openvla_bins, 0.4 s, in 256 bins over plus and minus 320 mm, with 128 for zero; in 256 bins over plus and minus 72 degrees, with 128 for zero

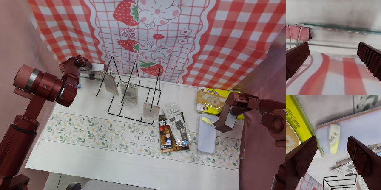R 376 126 1105, -15 33 93, -45 81 -37, 45. L -271 -129 1257, 1 9 100, -100 -5 1, 77. Camera 1146, 0 -41 -91

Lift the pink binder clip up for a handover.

128 128 128 128 128 128 125 146 132 129 129 142 151 211
